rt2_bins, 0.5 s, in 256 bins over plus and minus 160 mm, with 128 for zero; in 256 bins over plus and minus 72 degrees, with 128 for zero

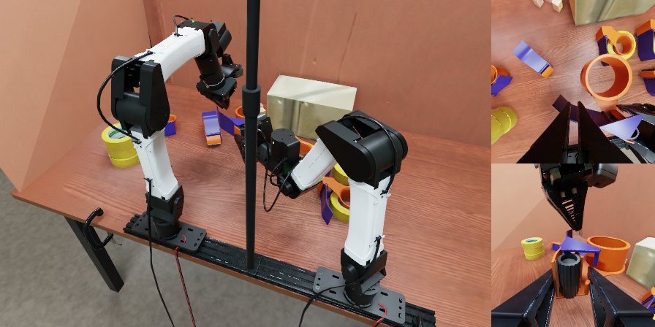R 277 137 192, 56 83 -3, 83 -56 2, 41. L 337 221 247, 32 -10 -94, -23 -97 3, 9. Camera -396 -123 733, 70 26 -67, 35 -94 0

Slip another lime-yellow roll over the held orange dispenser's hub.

0 128 128 128 128 128 128 255 131 214 129 127 120 163 126
